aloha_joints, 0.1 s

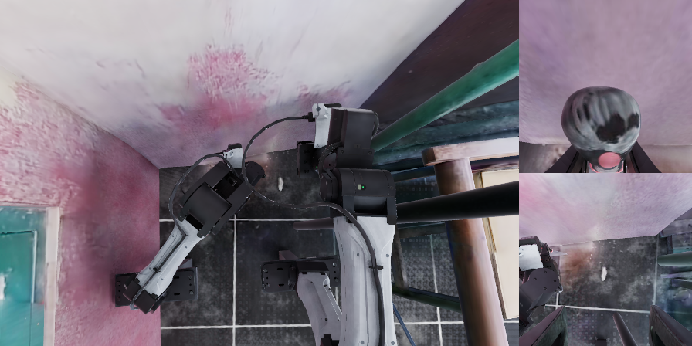R joints -6 72 69 -61 -3 -6, 292 -213 562, 45 1 -89, 0 -100 0, 53. L joints -44 154 57 44 -40 -35, 376 -17 187, 79 14 -60, 13 -99 -6, 26. Camera 160 -66 1132, 16 -5 -99, -8 -100 3
[-0.763, 2.682, 1.003, 0.776, -0.699, -0.609, 0.27, -0.109, 1.257, 1.210, -1.063, -0.054, -0.100, 0.54]

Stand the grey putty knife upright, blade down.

[-0.757, 2.691, 1.011, 0.788, -0.694, -0.598, 0.00, -0.109, 1.257, 1.210, -1.063, -0.054, -0.100, 0.54]
